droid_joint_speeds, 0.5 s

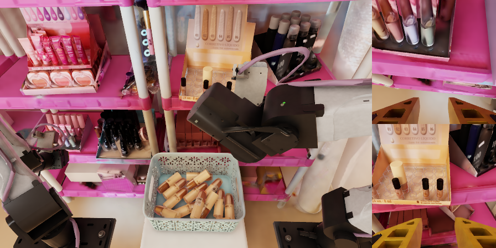R joints 72 69 47 -36 71 55, 222 -107 419, 95 -12 -29, -12 -99 3, 30. L joints 45 138 40 46 29 29, 319 499 69, 72 4 -70, 9 -100 4, 26. Camera -168 -4 740, 70 4 -71, 3 -100 -3

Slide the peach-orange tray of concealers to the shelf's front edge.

[0.05, 0.16, 0.08, -0.13, 0.06, 0.21, 0.68, 0.12, -0.14, -0.08, -0.17, 0.04, 0.11, 0.73]
